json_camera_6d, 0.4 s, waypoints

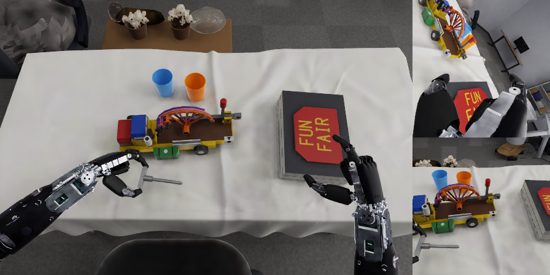R 256 44 608, -60 -60 52, 38 -79 -48, 99, tips 30 -24 143, 19 97 139, 2 26 75, -14 30 76, -32 34 79. L -169 106 726, 70 41 59, 14 -89 44, 59, tips -16 7 143, -6 88 138, 6 33 70, 22 35 69, 39 39 69. Camera 772, 0 -42 -91
{"right": {"position": [0.256, 0.044, 0.608], "rotation": [-0.703, 0.095, -0.704, 0.376, -0.792, -0.482], "gripper": 0.099, "thumb": [0.030, -0.024, 0.143], "index": [0.019, 0.097, 0.139], "middle": [0.002, 0.026, 0.075], "ring": [-0.014, 0.030, 0.076], "little": [-0.032, 0.034, 0.079]}, "left": {"position": [-0.169, 0.106, 0.726], "rotation": [-0.698, 0.225, 0.680, 0.144, -0.886, 0.441], "gripper": 0.059, "thumb": [-0.016, 0.007, 0.143], "index": [-0.006, 0.088, 0.138], "middle": [0.006, 0.033, 0.070], "ring": [0.022, 0.035, 0.069], "little": [0.039, 0.039, 0.069]}}

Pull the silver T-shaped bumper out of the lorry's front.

{"right": {"position": [0.256, 0.044, 0.608], "rotation": [-0.703, 0.093, -0.705, 0.377, -0.792, -0.480], "gripper": 0.099, "thumb": [0.030, -0.024, 0.143], "index": [0.019, 0.097, 0.139], "middle": [0.002, 0.026, 0.075], "ring": [-0.014, 0.030, 0.076], "little": [-0.032, 0.034, 0.079]}, "left": {"position": [-0.024, 0.135, 0.734], "rotation": [-0.699, 0.193, 0.689, 0.180, -0.884, 0.431], "gripper": 0.013, "thumb": [-0.016, 0.007, 0.143], "index": [-0.006, 0.088, 0.138], "middle": [0.006, 0.033, 0.070], "ring": [0.022, 0.035, 0.069], "little": [0.039, 0.039, 0.069]}}
